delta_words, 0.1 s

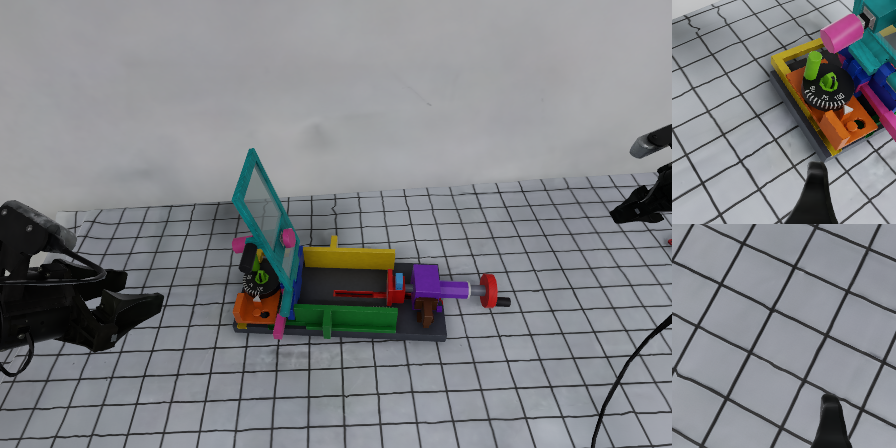R 451 476 471, -25 88 41, 88 3 47, 47. L -235 371 258, 48 63 61, 83 -9 -56, 58. Camera 577, -3 72 69, 100 4 0

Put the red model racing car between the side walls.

R right 33 near 10 cw 4 tipright 1 open 1 L right 1 near 5 tipaway 2 cw 4 tipleft 2 open 1
